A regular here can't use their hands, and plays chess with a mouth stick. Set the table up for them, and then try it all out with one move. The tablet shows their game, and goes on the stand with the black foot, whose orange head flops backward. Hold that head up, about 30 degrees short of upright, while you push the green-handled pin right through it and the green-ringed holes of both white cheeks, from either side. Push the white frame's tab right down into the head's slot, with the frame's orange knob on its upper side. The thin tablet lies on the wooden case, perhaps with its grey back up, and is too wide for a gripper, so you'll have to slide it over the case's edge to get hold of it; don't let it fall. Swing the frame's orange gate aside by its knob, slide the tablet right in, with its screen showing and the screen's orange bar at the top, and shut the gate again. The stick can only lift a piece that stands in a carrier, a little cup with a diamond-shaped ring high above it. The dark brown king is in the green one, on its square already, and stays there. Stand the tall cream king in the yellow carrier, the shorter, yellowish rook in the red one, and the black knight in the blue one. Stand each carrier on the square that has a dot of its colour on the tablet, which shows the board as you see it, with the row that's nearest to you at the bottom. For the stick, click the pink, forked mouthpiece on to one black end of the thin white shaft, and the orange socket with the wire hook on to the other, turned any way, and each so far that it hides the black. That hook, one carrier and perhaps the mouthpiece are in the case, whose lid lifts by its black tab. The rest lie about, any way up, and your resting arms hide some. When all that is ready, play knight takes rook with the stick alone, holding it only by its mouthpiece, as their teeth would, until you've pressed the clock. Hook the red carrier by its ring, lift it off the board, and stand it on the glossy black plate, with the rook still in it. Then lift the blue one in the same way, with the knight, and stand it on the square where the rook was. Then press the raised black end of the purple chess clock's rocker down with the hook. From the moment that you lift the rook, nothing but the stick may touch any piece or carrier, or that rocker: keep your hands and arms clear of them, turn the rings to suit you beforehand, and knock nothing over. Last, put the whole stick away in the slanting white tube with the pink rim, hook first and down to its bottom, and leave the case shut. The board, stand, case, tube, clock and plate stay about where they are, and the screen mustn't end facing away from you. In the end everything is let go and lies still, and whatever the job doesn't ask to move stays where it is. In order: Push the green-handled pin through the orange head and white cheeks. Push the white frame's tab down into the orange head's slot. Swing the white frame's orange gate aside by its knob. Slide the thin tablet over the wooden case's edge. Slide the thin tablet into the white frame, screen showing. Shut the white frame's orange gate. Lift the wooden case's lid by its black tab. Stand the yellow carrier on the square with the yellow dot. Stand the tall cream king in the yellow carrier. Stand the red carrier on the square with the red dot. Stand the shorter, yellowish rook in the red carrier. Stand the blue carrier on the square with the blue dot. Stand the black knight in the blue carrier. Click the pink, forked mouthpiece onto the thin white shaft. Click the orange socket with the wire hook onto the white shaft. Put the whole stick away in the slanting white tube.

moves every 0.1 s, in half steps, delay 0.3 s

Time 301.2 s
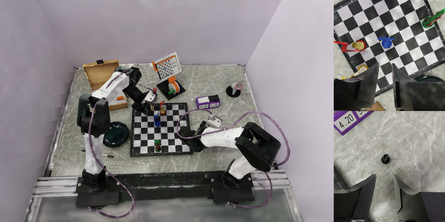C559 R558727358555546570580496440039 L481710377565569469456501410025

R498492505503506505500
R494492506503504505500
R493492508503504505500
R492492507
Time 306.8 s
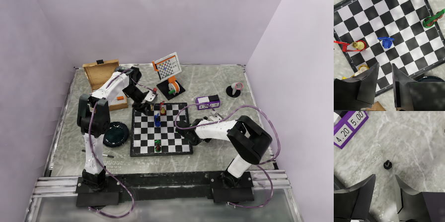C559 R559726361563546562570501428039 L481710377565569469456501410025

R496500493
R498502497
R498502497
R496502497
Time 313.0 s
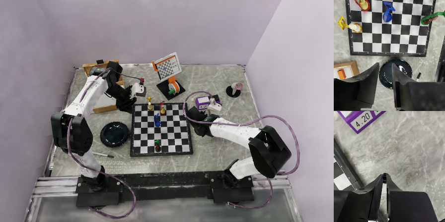C559 R553723366536567565589497454007 L461695373559581500507494400025

R408486503498434526494 L483504503504494507500
R411486501502432524494 L486502503504496507500
R414490497504432523494 L490498503505496504500
R417492495507432521494 L495494503
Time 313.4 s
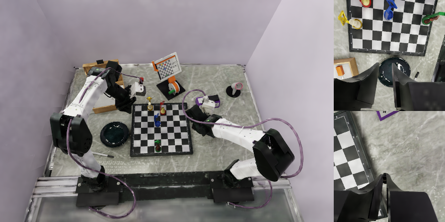C559 R543722367514573566597503476007 L460695373557582501511493401025

R417488495512432521494 L500492500
R417484495514430522494
R416480496519430522494
R417476498523432524494 L503504501
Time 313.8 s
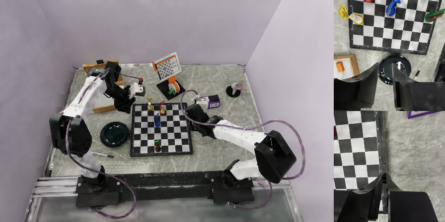C559 R534722367493575566600509501007 L458696373555583503513495401025

R417474498526432522494 L502504499
R417472498529432523494 L502504499
R417470498531432524494 L502504499
R418470497533432523494
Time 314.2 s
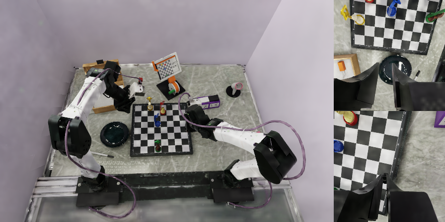C559 R527723366473572564596513527007 L458695373555583504514496401025

R420472496535434522494
R422476495536434519494
R423476493537434518494
R424474492540434519494
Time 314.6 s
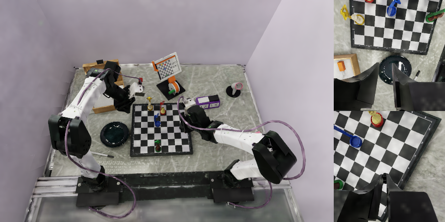C559 R519721366453564561585514550007 L458695373555583504514496401025

R424470492543436520494
R421472494541440521494
R421474494536446519494
R425476493533452518494
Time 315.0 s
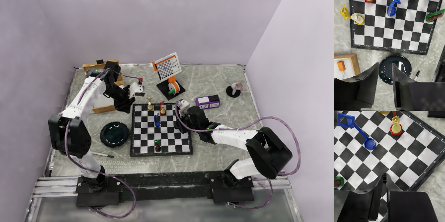C559 R511721366438555555571510570007 L458695373555583504514496401025

R439470493529460518494
R441464496526468518494
R443462497521472518494
R444464499519476517494
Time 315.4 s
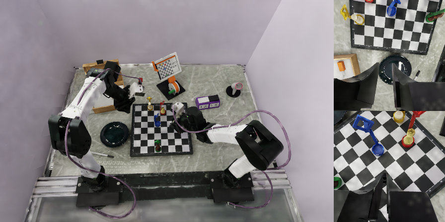C559 R505724367428549549558505581007 L458695373555583504514496401025

R446464502516478516494
R446460502517480518494
R446460502516480516494
R448460501516480516494
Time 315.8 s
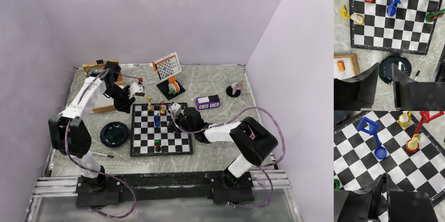C559 R502726367426548547554503584007 L458695373555583504514496401025

R453460498516482516494
R460458497516482516494
R465458494515482515494
R468460495515484515494
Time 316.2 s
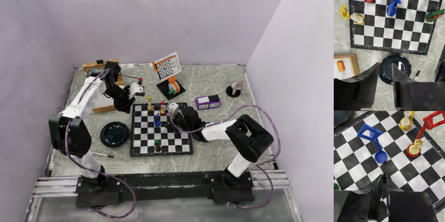C559 R499726369425547546553503584007 L458695373555583504514495401025

R468460495515484515494
R468460495515484515494
R469462494512484514494
R475468496511488512494
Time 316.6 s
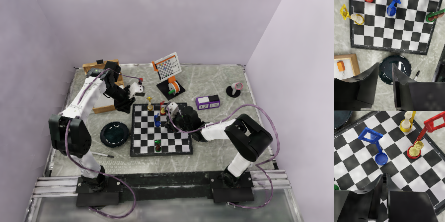C559 R499726369424546546553502585007 L458695373555583504514495401025

R483476498508492510494
R491484500506496506494
R498492501
hold
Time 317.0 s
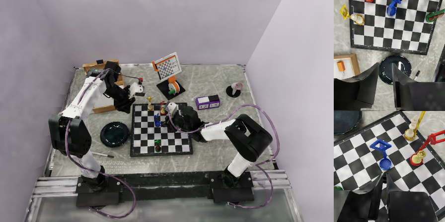C559 R495722368420541544548501588007 L458695373555583504514495401025

R503502501
R504504500
R504504500
R504502500
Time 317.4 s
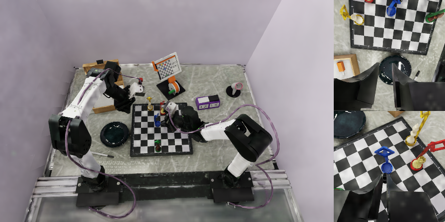C559 R494721368418538543546500589007 L458695373555583504514495401025

R504504500
R504504500
R503502501
R503504501
R503502501
R494502506
R484502509
R484502509
R479504512497498499494
R480512509
R478516510495498496494
R480516509495498496494
R481516506495498496494
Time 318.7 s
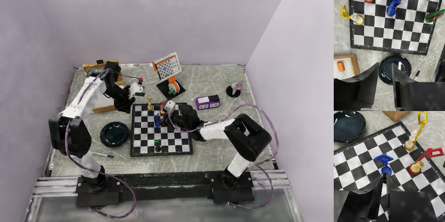C559 R492719370417536543546499589007 L458695373555583504514495401025

R481516506495498496494
R482516505495498496494
R488516502
R493516499
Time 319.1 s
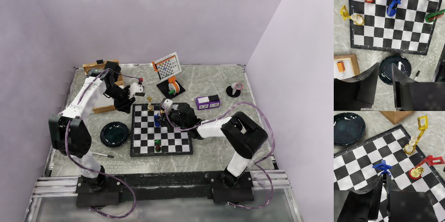C559 R490719371417536543546499589007 L458695373555583504514495401025

R496518497
R496518497
R496518497
R497516499
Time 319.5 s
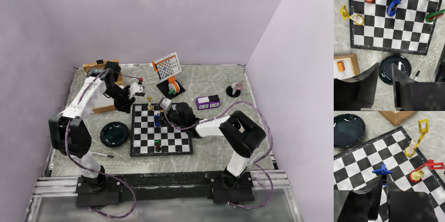C559 R488719372417536542545499589007 L458695373555583504514495401025

R499510498
hold
hold
hold
hold
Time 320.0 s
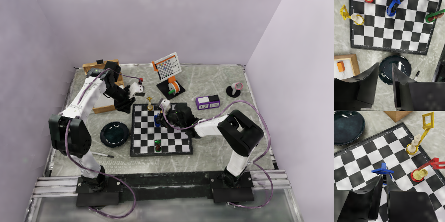C559 R487721372418539541545500589007 L458695373555583504514495401025

R501504502
R501510502
R499514503
R499518503500502500494
R497516504499502498494
R496512505499502498494
R496506505
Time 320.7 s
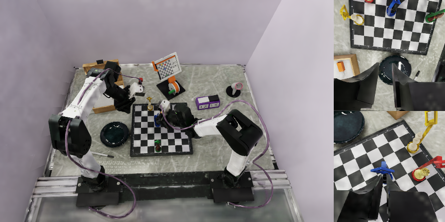C559 R488723372418540541545501589007 L458695373555583504514495401025

R496508505500500496494
R497514504498500492494
R498514501496500493494
R502514499496500493494
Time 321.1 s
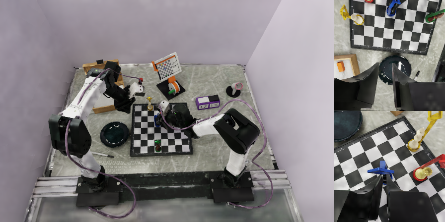C559 R487725372419542541545501589007 L458695373555583504514495401025

R505512497497500495494
R503510498
R502506499
R502504499
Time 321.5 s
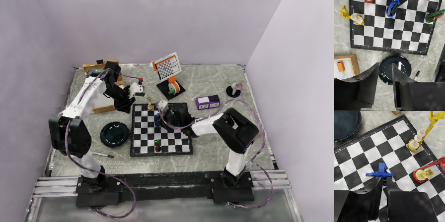C559 R487726373420544541546501589007 L458695373555583504514495401025

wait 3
R500502500502498499517
R500502500502498499517
R500502500500500500515
hold
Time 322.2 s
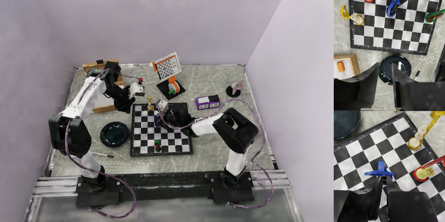C559 R487727372420545540546501589007 L458695373555583504514495401025

hold
hold
hold
hold
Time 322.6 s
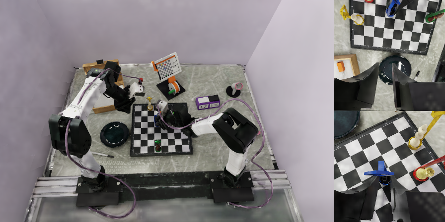C559 R487727372421545540545500589023 L458695373555583504514495401025

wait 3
R518488492 L482514480501506511500
R538476486 L466528459503510521500
R545472482 L457534451505512525500
R563462474500504500500 L442528450511514533500
R571456472500506500500 L436522455518516536500
R569466468496506497500 L437524462517514534500
R571482472494514497500 L434530459516516537500
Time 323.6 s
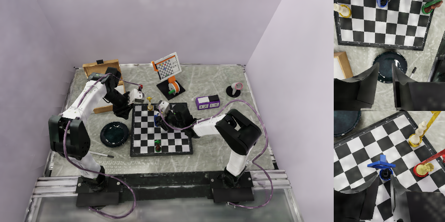C559 R490726371421545541546500589023 L455701367550586498511491401025

R573498475488524495500 L432532460517518539500
R572516478485528494500 L437530464516516537500
R577518482483536494500 L436528462516518537500
R580514488484542495500 L433530462515518540500
